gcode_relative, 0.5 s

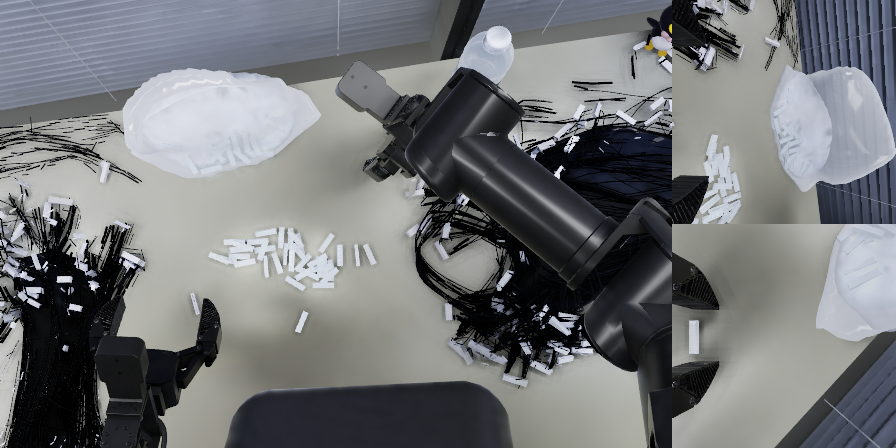R 439 -108 14, 18 18 -97, 72 -69 0, 47. L 262 215 104, 80 -16 -58, -17 -98 2, 105. Camera 142 5 1207, 16 -2 -99, -14 -99 0

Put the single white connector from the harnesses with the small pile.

T1 G91 G1 X0.6 Y0.3 Z1.4 A0.0 B-0.2 C0.1 S25.3
